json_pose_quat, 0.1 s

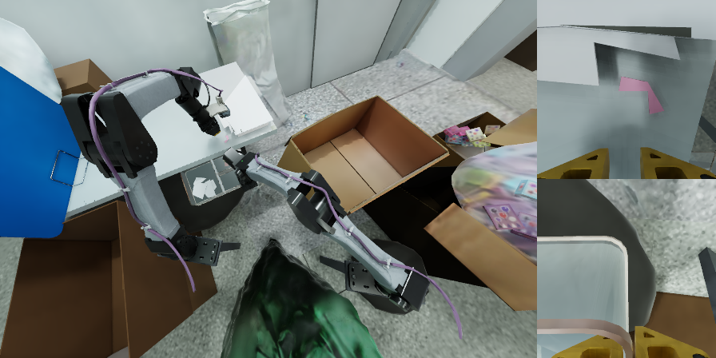R 297 193 -93, 8 25 -96, -82 -53 -21, 2. L 464 327 63, 16 -16 -98, -75 -66 -1, 12. Camera 57 11 559, 38 11 -92, 14 -99 -6
{"right": {"position": [0.297, 0.193, -0.093], "rotation": [0.132, -0.873, 0.468, 0.024], "gripper": 0.002}, "left": {"position": [0.464, 0.327, 0.063], "rotation": [0.039, 0.906, -0.409, 0.104], "gripper": 0.012}}

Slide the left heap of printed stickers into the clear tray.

{"right": {"rotation": [0.133, -0.873, 0.468, 0.024], "gripper": 0.000}, "left": {"position": [0.463, 0.314, 0.065], "rotation": [0.063, 0.885, -0.446, 0.118]}}
